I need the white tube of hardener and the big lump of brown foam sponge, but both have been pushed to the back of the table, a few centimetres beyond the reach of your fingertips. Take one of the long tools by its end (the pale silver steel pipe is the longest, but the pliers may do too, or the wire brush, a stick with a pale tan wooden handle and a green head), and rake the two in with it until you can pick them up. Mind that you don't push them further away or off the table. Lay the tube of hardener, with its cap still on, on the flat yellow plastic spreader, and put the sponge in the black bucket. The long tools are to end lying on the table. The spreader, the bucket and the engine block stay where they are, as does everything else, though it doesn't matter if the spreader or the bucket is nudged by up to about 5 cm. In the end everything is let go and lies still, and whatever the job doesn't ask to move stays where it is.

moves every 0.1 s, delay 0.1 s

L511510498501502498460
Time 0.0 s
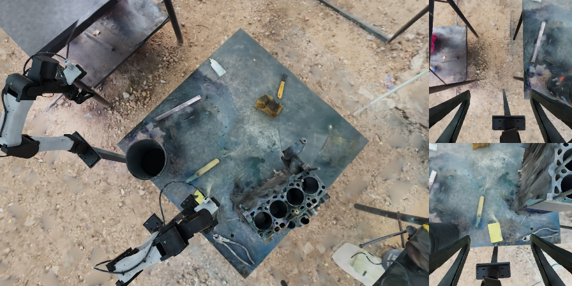C581 R494737226535588533570499429098 L364736350532588535573501431098

L522520495503503496460
L518519493501502497477
L517519489501501496495
L521519492504502494500
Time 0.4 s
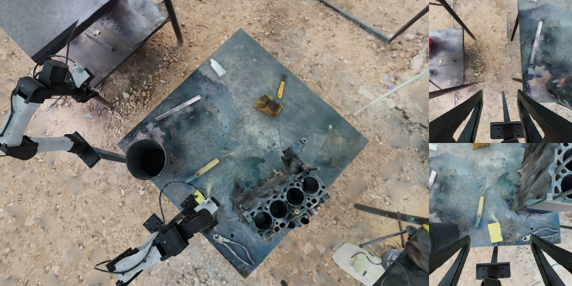C581 R494737226535588533570499429098 L371743351536586536570501429055

L526526489504503494500
L518521490502502496500
L518521490502501496500
L522522491503501495500
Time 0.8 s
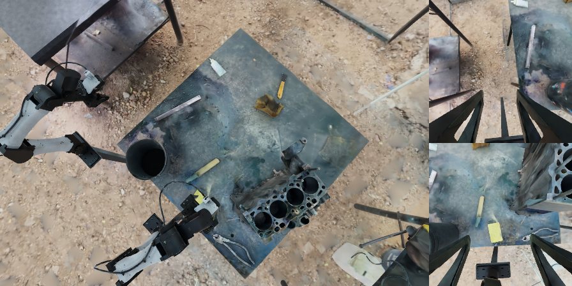C581 R494737226535588533570499429098 L379750348542583537567499425055

L526526489503502494500
L517521491502501497500
L517521492502501497500
L522522493504502495500
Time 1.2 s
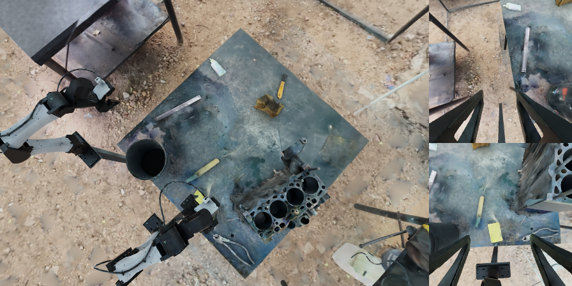C581 R494737226535588533570499429098 L388758346548579538564499423055

L525528491503503494500
L516523491501501497500
L517523492501501497500
L523526493503502496500
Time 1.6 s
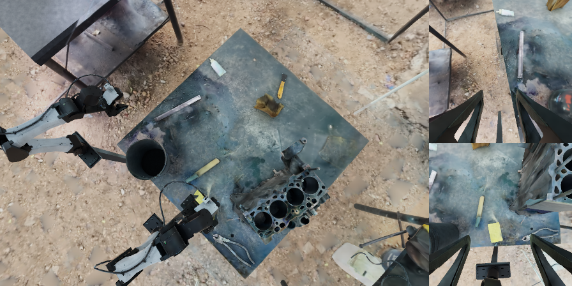C581 R494737226535588533570499429098 L396765344555574540560498420055

L526535491502503497500
L517531492
L517529493501501499500
L522527494503502496500
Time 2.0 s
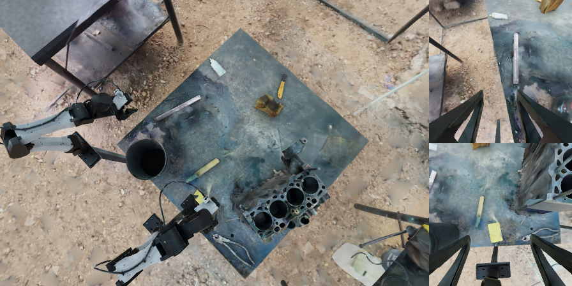C581 R494737226535588533570499429098 L406773342561568541557498418055

L525534491503503497500
L516532492
L516531492501502500500
L520527493503502497500
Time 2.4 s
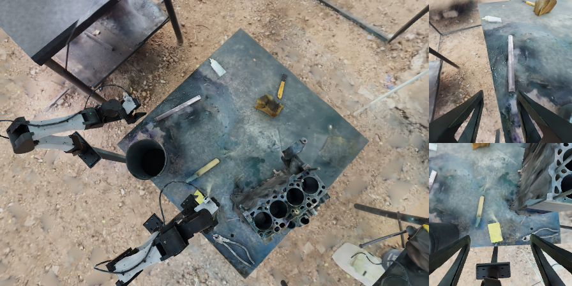C581 R494737226535588533570499429098 L413781340565564541554499416055

L520530492502503497500
L515531492501502500500
L508522494
L507517495501501500500
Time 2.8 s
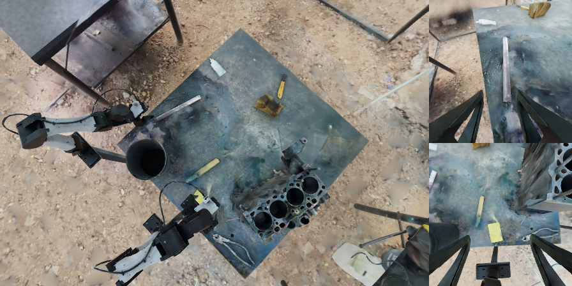C581 R494737226535588533570499429098 L421789338569560540551499414055

L507513496
L507516495501501500500
L505516495
L504513495500501500500
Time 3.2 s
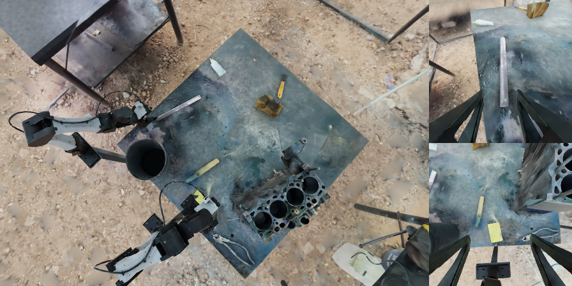C581 R494737226535588533570499429098 L425792338571558540550499413055

L503512496
L503511496500501500500
L503512496
L502511496500501500500
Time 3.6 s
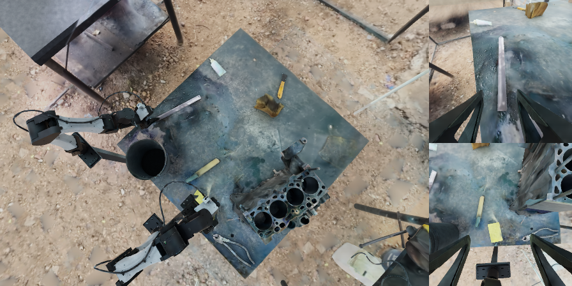C581 R494737226535588533570499429098 L426794337572556540549499413055

L501509496
L499507496
L498506496
L498505496
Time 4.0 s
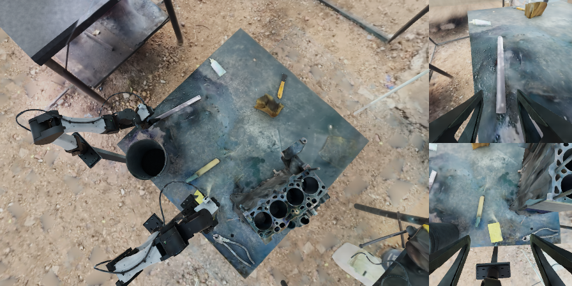C581 R494737226535588533570499429098 L427795337573556540549499413055

L498505497
L498505497
L499504498
L499503499
hold
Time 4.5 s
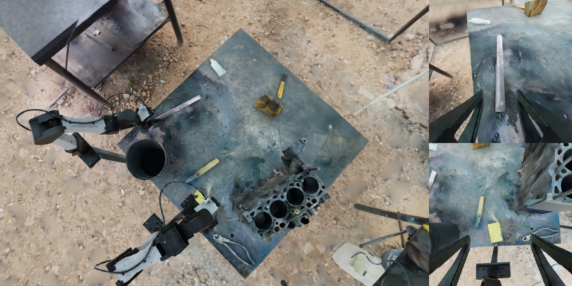C581 R494737226535588533570499429098 L427796336572556540548499412055

hold
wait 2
L500508500
L501516500
L499524500
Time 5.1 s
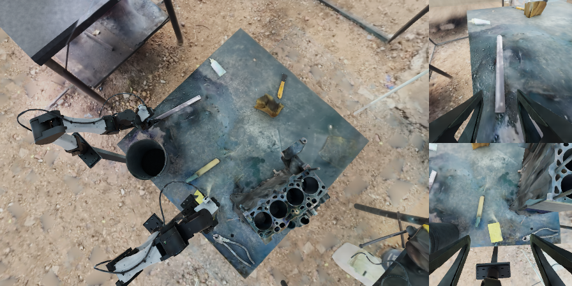C581 R494737226535588533570499429098 L427797337573555540549499413055

L498525500
L499521500
L499517500
L499513500
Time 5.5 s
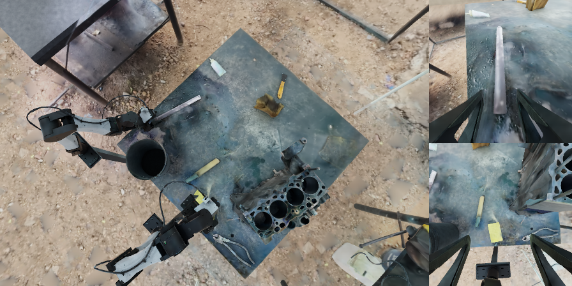C581 R494737226535588533570499429098 L427805337573556540549499413055

L499511500
L500509500
L500509500
L499509500
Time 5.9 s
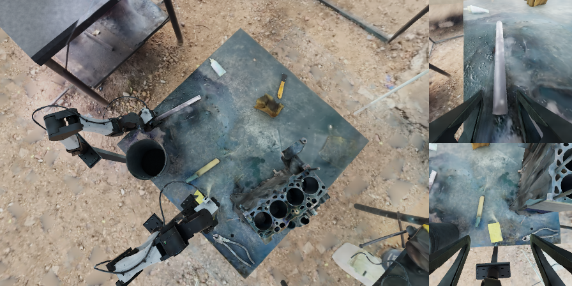C581 R494737226535588533570499429098 L427809336572556540549499413055

L499508500
L499506500
L500503500
hold
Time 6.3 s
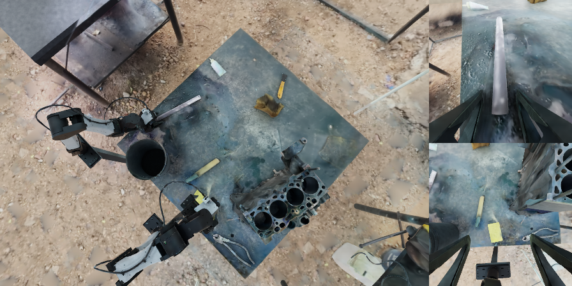C581 R494737226535588533570499429098 L427811336572557540549499413055

hold
hold
L500500500500500501464
L500500500500500501464
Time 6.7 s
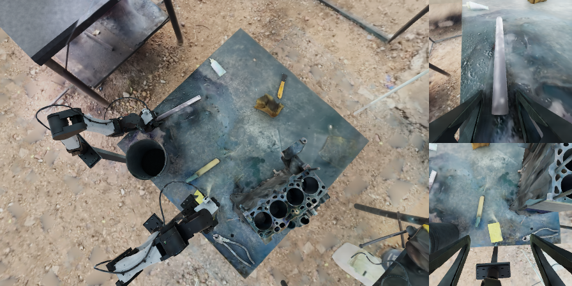C581 R494737226535588533570499429098 L427811336572556540549499413036

L500500501500500501484
hold
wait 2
L503483501500500499500
L506467502
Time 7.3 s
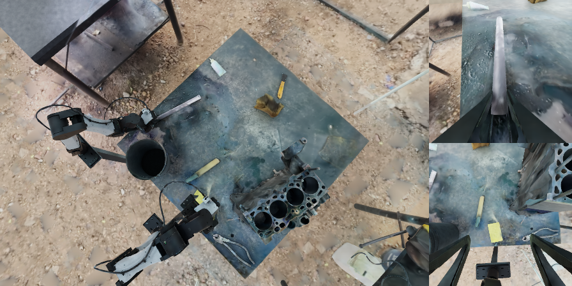C581 R494737226535588533570499429098 L426811336571558540549500413022

L509445504501500496500
L516424507503500492500
L519430508504500489500
L530420514505500486500
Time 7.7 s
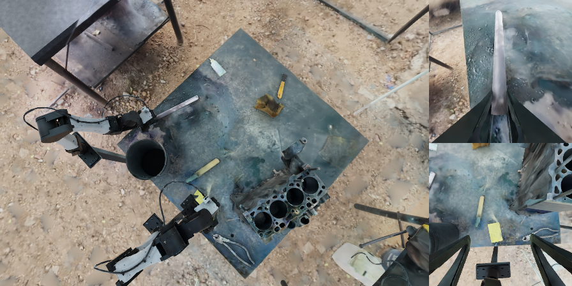C581 R494737226535588533570499429098 L424805336566565538549501413022

L534415517505500487500
L530426515505500487479
L531419523506500485479
L523433519505500487479
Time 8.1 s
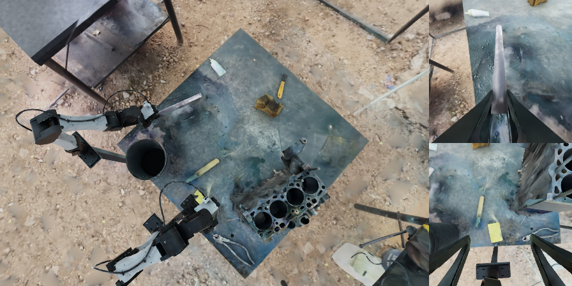C581 R494737226535588533570499429098 L430793338566565537549501413022

L525425528506499486490
L521435523506499487490
L523430535507499486490
L524430546507498488490
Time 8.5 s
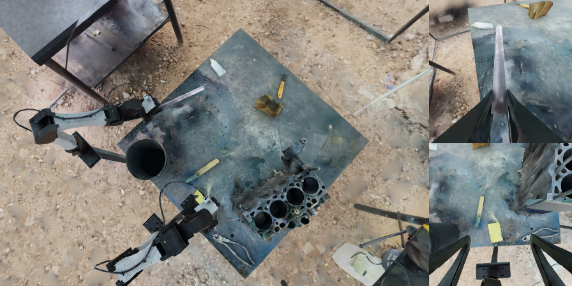C581 R494737226535588533570499429098 L434783343567564539550500414022

L520441539506498489490
L521443543507498489490
L521445546506498491490
L524446551506498492490
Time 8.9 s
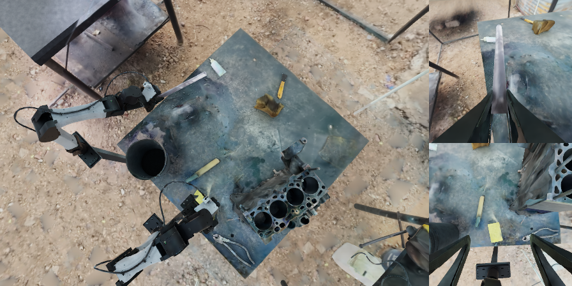C581 R494737226535588533570499429098 L439772355567561542554499416022

L523444550507498491490
L521447542507499491490
L524453539506501492490
L527457539505501493490
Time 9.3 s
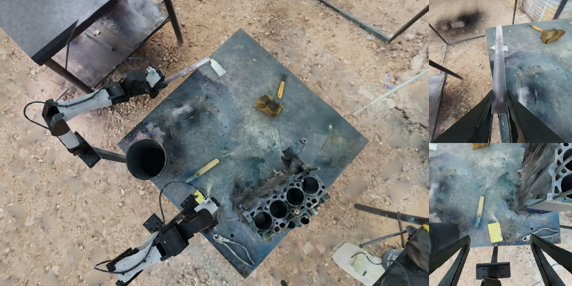C581 R494737226535588533570499429098 L444765369565561546557500418022

L522462530505501493490
L522468527504501494490
L522471524504501495490
L521471522505501494490
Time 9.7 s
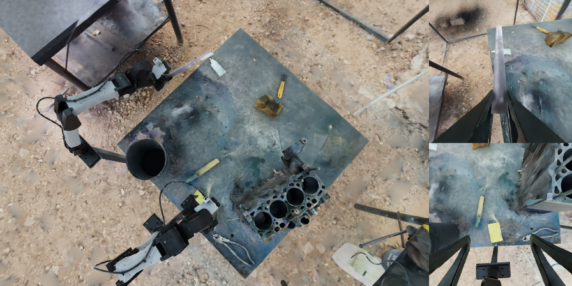C581 R494737226535588533570499429098 L451764378563564545558500418022

L518474519504501494490
L516474518504501495490
L517473518504501494490
L514472516505501493490
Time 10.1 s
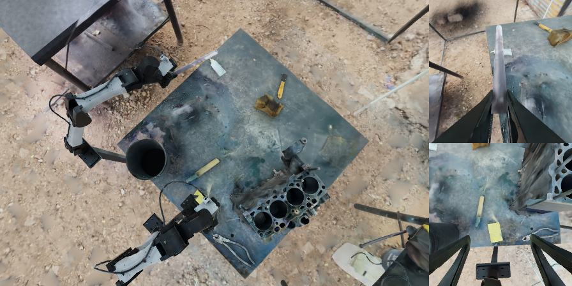C581 R494737226535588533570499429098 L455766380561566543558500418022

L512472515505501493490
L510472514505501493490
L511471515505501493490
L510472514505501494490
